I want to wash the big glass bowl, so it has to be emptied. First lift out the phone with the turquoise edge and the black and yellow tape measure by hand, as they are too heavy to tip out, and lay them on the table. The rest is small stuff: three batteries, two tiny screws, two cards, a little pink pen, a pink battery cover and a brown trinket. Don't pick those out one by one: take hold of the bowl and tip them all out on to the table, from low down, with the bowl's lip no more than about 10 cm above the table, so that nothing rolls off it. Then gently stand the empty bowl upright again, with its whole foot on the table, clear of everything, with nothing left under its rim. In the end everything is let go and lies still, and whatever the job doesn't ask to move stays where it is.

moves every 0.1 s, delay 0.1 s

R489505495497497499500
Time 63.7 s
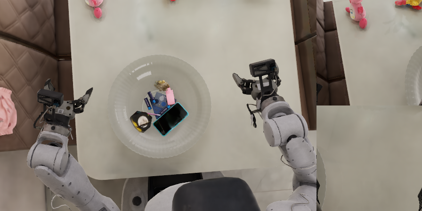C586 R579769295480556580597500525121e633782198 L436765283518526595598499481121e458794168

R477510490495495498500
R469511488494493498495e508487516
R466511487494492498495e510483519
R473510490495493497500
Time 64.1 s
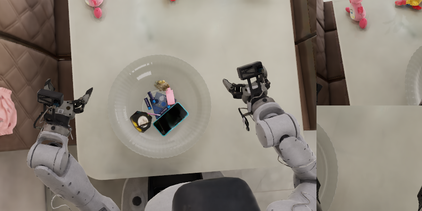C586 R570773290475562574595500532118e634780202 L436765283518526595598499481121e458794168

R472511489494493497500
R469512488493493498500e499489522
R466512488493493498500e499486524
R470512489494493496493
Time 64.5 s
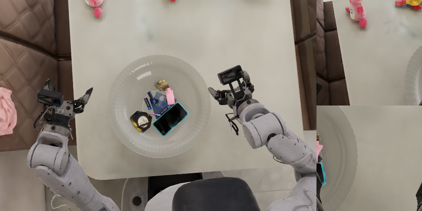C586 R558779285470570565591501541116e633776209 L436765283518526595598499481121e458794168

R468512488494492497493
R467512487493492498495e494485525
R468512488493493498495e495481527
R469511490494493497500
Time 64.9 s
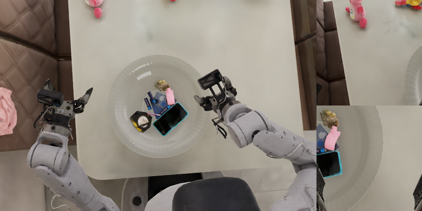C586 R545785279467577554586502550109e630772218 L436765283518526595598499481121e458794168

R468511489494493497500
R467512487494492498500e484488523
R467512488494492497500
R468512489494493497500
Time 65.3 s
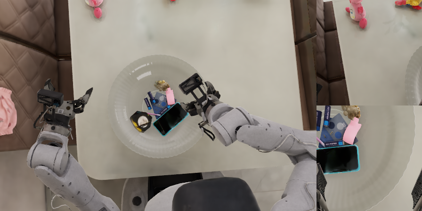C586 R533790273465583543581504559106e625767227 L436765283518526595598499481121e458794168

R466512487493493498493
R467512486493492498493e477490519
R467512487493492498500e477488519
R468512489494493497500
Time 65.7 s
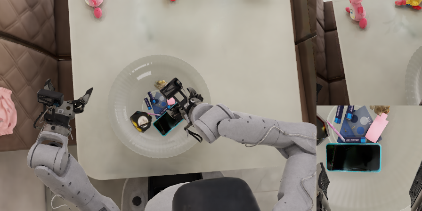C586 R520796267464588530574508566100e616765234 L436765283518526595598499481121e458794168

R467513488493493497500
R468512487493492498500
R468513487493492498500e473488514
R469514487492492497500e473485515
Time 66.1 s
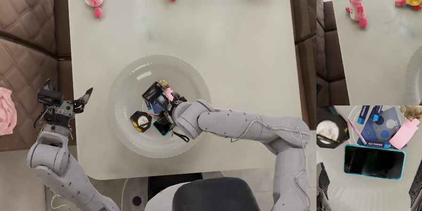C586 R508801262464592517567513573099e605764238 L436765283518526595598499481121e458794168

R476511493495493496500
R478510494495494498500
R481510492495494498500
R484509493495495498500e485486508
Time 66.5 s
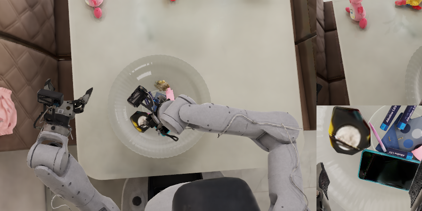C586 R499806258467594505561517578099e596760242 L436765283518526595598499481121e458794168

R487508494496496499500e489482509
R494504502
R495503500499498499500
R493503498498498499500e493487505
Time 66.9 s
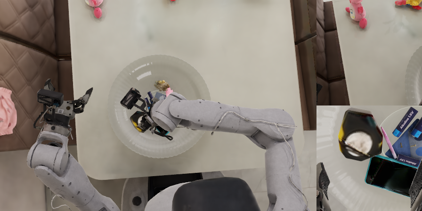C586 R494809256468595499557520580099e591756244 L436765283518526595598499481121e458794168

R493503498498498499500e493484507
R496503501
R495503500499498499500
R494503498
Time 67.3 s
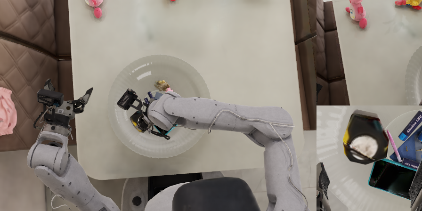C586 R492810255469595496555521581099e589753245 L436765283518526595598499481121e458794168

R495502498499499499500e494488504
R498501499e497488504
R501500504
R500500502
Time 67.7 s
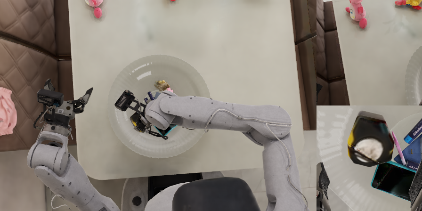C586 R491811254470595494554522581099e587751246 L436765283518526595598499481121e458794168

hold
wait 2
R499507499500498500500
R498514496501497500500
R498521493501497500500
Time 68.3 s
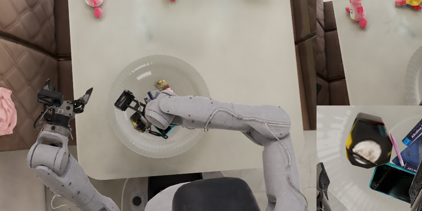C586 R490812254470595494553521582099e587751246 L436765283518526595598499481121e458794168

R497524491501496499500
R497524492e495504498
R497522493e495504498
R498519496
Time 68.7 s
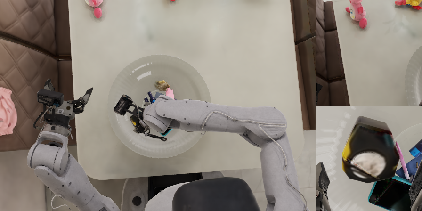C586 R489821252471596495550520584099e585753245 L436765283518526595598499481121e458794168

R498516497
R499510496499499500460
R500504497499499500460
R500502498500500500465
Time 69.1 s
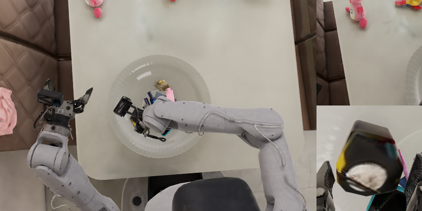C586 R489825251471596495550520585082e584755244 L436765283518526595598499481121e458794168

R500502499500500500476
R500501499500500500476
R500501498499500500476
R501494499
R503487501
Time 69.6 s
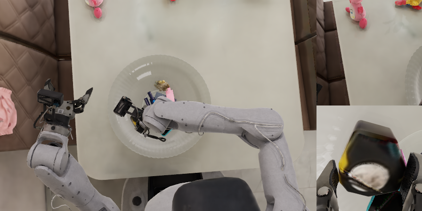C586 R489825251471596494550520585076e584754244 L436765283518526595598499481121e458794168

R506471504
R508459507
R508457508
R508461507
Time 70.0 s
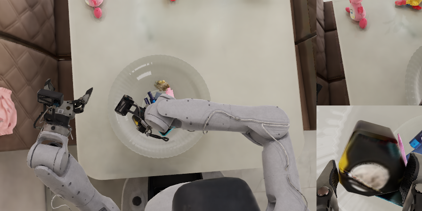C586 R491815251472596493550521584076e587750246 L436765283518526595598499481121e458794168

R505476505
R501489503e504489503
R501497501e502492502
R501498502
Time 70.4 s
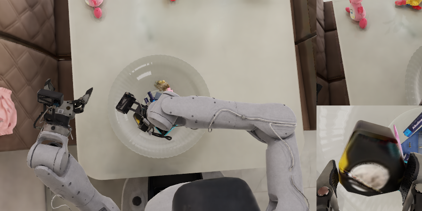C586 R493808253471596493550521584076e589746247 L436765283518526595598499481121e458794168

R500498502
hold
hold
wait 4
R513499506501502500490 L506505497498502501500
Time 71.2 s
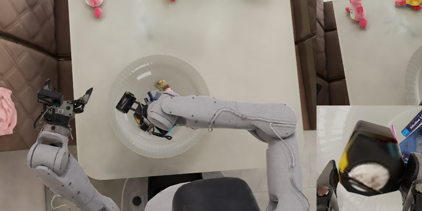C586 R493807253471596494550520584076e590745248 L436765283518526595598499481121e458794168

R525498512501504499490 L513510494496503502500
R533497518501506498490 L515511492496504502495
R534497519501507498490 L515511493496504502495
R534497518501506499490 L514511493496503501500
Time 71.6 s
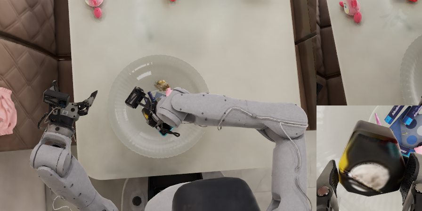C586 R502806258472596497555519582076e597743248 L441768281521530593597500478118e459794166

R534497518501506499490e529486498 L515511493496503502500
R534497518501506499490e528484497 L515512492495504502500
R536497520502506498490 L516513492495504502500
R524498513501504499490 L511508495497503501500
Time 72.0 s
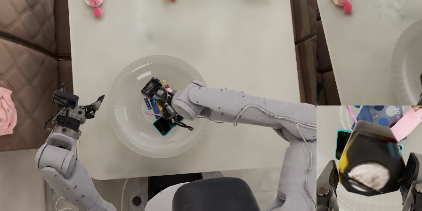C586 R515805265474596500562517577076e607739247 L446773278525537590596501473116e459793163

R524499512500504499490 L512509494497503501492e493498490
R528498514500505498490 L515512492496504502492e491497488
R535497518501506498490 L518514491495505503495
R523498512501504499490 L511509494496503502500
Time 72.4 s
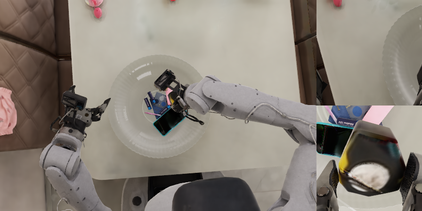C586 R525804270476597502567515573076e615737245 L452777276528542586595501468109e457793159

R524499512501504499490e516489495 L511509494496503501500
R528499514501505499490e518488493 L514511492496503502500
R536499519502506498490 L518513491495504502500e489496488
R523500512501504499490 L512509494496503501500e486495490
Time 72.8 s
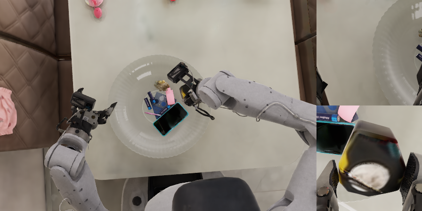C586 R536803276477597505572513569076e622734243 L457781273531547583593501464109e456792157

R523500512500504499490 L512510494496504502492
R529501514500505499490 L515511493496504502492
R536501519501507498490 L518513491495504502495
R524501512501504498490 L511509494497503501500e488495493
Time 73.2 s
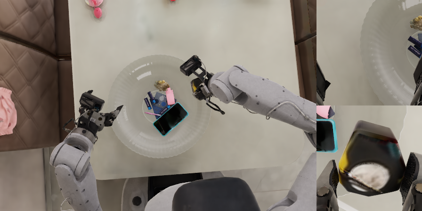C586 R546803281479597507576512564076e627733240 L462785271534553578591501459102e453791155

R524502512501504499490 L511509494497503502500e484494492
R529504515501505499490 L514513491495504503500
R536505519501507498490e513494491 L519514490494505502500
R523504512500504499490e508493495 L512509494497503501500
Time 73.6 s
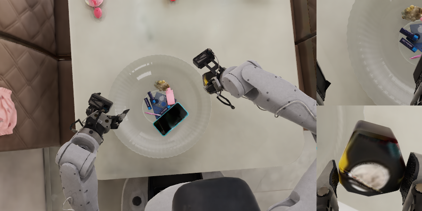C586 R556804287481598510580510559076e632733237 L468789268536558573589501455102e449789152

R523504512501504499490 L511509494497503502492e487495496
R529507514501505499490 L514511492496503502492e483493497
R536510517501507498490 L518514490495505503495
R524508511500505498490 L512509494496503502500
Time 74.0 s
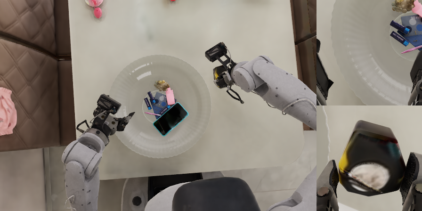C586 R566806292483598512584508554076e635731235 L473793265538562568587501451095e445788152

R522509510500504499490 L511509494496503501500
R527510513500504499490 L514510494496504502500e486495502
R535512516500507498490 L517513492495504502500e483493503
R524509510500505499490 L511508494497503502500
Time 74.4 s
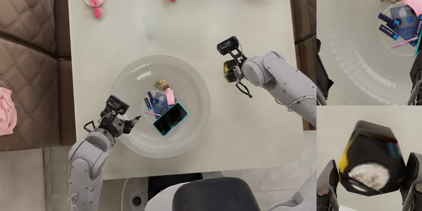C586 R576809298485598514587506549076e637732233 L479798262540567562585499447094e443787152

R523509510500504499490 L511509494497503502492
R528511513500505498490 L514511493496504502493
R535513516501506498490 L517513492495505502495e486495508
R523510509500504499490 L510508495497503502500e482492507
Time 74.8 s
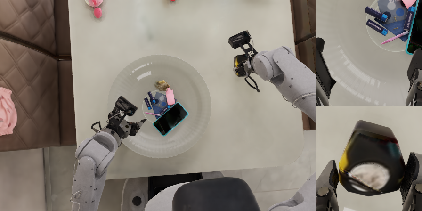C586 R586812304488598516590504543076e638733232 L484802260541572557582498443088e440786153

R523510509500504499490 L510508495497503502500
R527511512500505499490 L514510493496504502500
R534512515500507498490 L517513492495504502500
R523509509500504498490 L511508495497502501500e487494509
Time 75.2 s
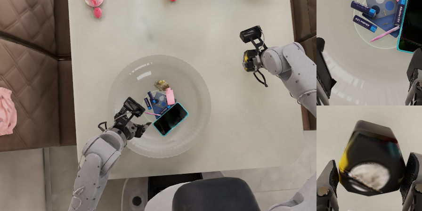C586 R596815309490598517593503537076e639734231 L489806257541576551580497439087e436785156

R522509509500504499490 L511507495497503501494e483492511
R526511512500505499490 L512509493496505503494
R535513516501506498490 L516511492495505502500
R521509509500503499490 L510507496497503501500
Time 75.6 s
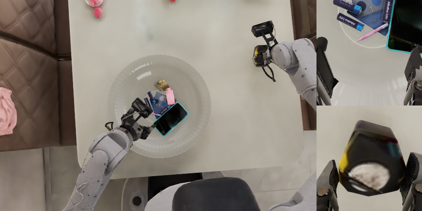C586 R606818314493598519595501531076e638735232 L494809254542579544577495436082e432783160

R521511508500504499490 L511507496496503501500e489494515
R525515512500505499490 L514510494495504502500e487493520
R526515511500505498490 L513510494496504503500
R518517507500503499490e492513504 L513509493495504503500
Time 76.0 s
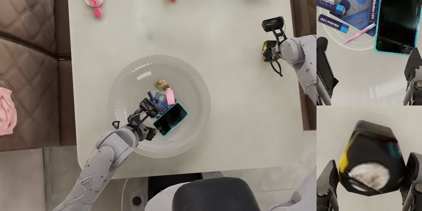C586 R616822319496598520597499525076e636737233 L499813252542583537574493433082e430782166

R512519505e491514504 L514509493495504502500e495496520
R510519503499502500490 L513507495496504501500e491493520
R506516502 L509507495497504503500
R502513501 L509506496497503502500
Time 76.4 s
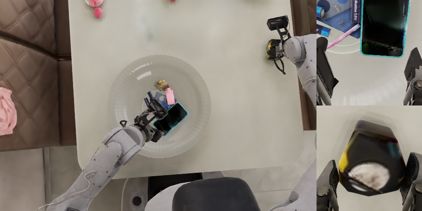C586 R621828322497598520597498522076e633741235 L504816250542586530570490430082e428781172

R501512499 L509505497497503501500e494494516
R502509499 L506504498498502501500e489490517
R501506499500500500519 L503503499499502502500
R501504498500500499519 L504503497498502501500
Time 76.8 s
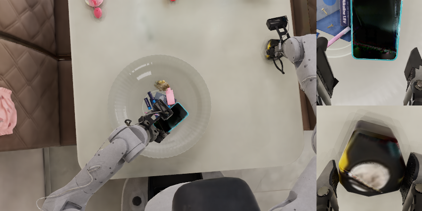C586 R621831322497598521598499522077e631742236 L507818248541588525568489428082e427779178

R501504497499500499516 L505503497497502501500
R501503498 L506503497498502501500e493491515
R502503498 L505502499e489488516
R501503498 L500502500
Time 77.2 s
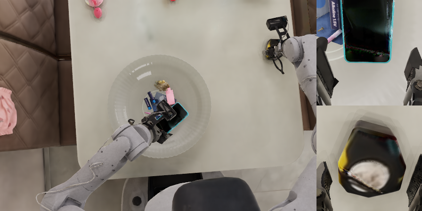C586 R621831322497598521598498522094e631742236 L509819247541589522566487426082e426778181

R500502499
hold
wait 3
L499505501499500500500
L498510501
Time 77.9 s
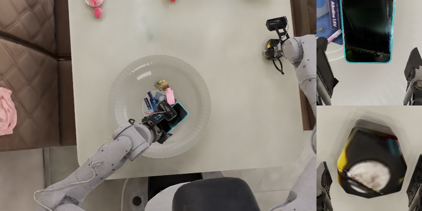C586 R621832322497598520598498522094e631743236 L509820247540589522566488426082e425777183

L499514500
L500517498499499500500e495495501
L500517497e494495502
L500514498
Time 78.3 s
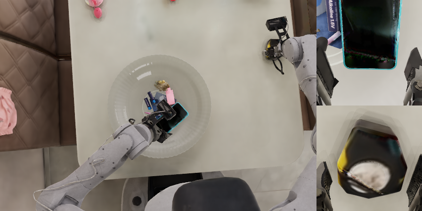C586 R621832322497598520598498522094e631743236 L509825247541589521567487427082e424776182

L501509499
L501506499
L501503498500501500468
L501502498500501500468
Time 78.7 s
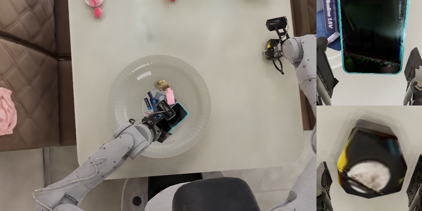C586 R621832322497598520598498522094e631743236 L509828247540589521567487427076e424776183

L500501499500500500479
L500501499500500500480
L500501499500500500480
L500501499500500500480
L499491500
L498482501
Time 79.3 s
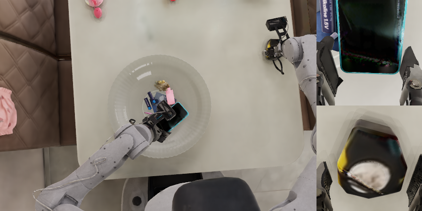C586 R621832322497598520598498522094e631743236 L509828247540589521567487427070e423775183

L496463506e490486514
L493450510e487481520
L491447512
L492451511
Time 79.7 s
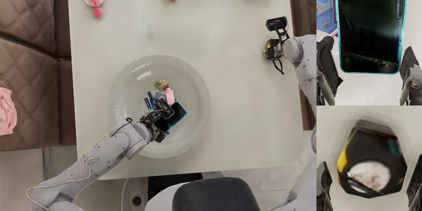C586 R621832322497598520598498522094e631743236 L507815248540589519567486427070e420771187

L496471508
L499488505e495491507
L501498501e496493504
L500498501
